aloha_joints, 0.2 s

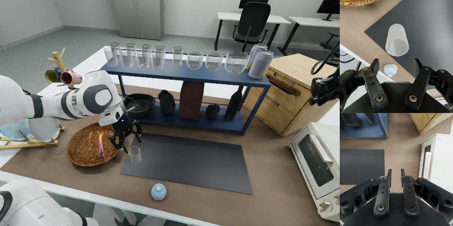R joints 6 -31 -4 -120 -2 103 1, 438 -373 404, 26 2 -97, 5 -100 0, 22. L joints -22 -25 11 -151 -20 116 122, 326 253 123, -21 -36 -91, 85 -53 1, 71. Camera -36 26 700, 72 13 -68, 19 -98 2
[-0.392, -0.433, 0.185, -2.639, -0.349, 2.017, 2.124, 0.81, 0.100, -0.535, -0.065, -2.098, -0.032, 1.802, 0.023, 0.25]

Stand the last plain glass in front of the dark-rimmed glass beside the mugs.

[-0.409, -0.373, 0.200, -2.663, -0.374, 2.087, 2.155, 0.82, 0.100, -0.535, -0.065, -2.098, -0.032, 1.802, 0.023, 0.25]
